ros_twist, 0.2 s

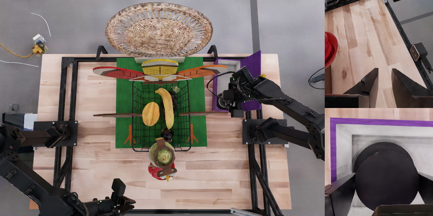R 152 -320 51, 1 23 -97, 100 -3 0, 61. L -251 103 224, -11 -74 -66, -94 28 -17, 13. Camera -2 -3 920, 13 -1 -99, 0 -100 1

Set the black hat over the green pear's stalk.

right_twist: {linear: {x: 0.004, y: -0.002, z: 0.025}, angular: {x: 0.00, y: 0.00, z: 0.01}}
right_gripper: {position: 0.020}
left_twist: {linear: {x: 0.000, y: 0.000, z: 0.000}, angular: {x: 0.00, y: 0.00, z: 0.00}}
left_gripper: {position: 0.012}
